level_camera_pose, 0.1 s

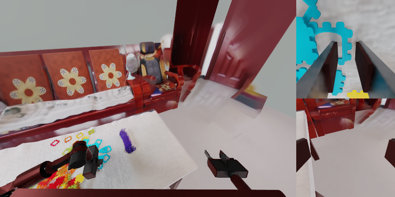R 426 666 325, 1 39 92, 100 0 -1, 92. L -340 773 279, 1 100 2, 26 2 -97, 20. Base. Camera 793, 0 58 81, 100 0 0
R606667331501539592600500499092 L415693320501600502526502403020 B500500500

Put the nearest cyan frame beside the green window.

L416694320501600502526502403019
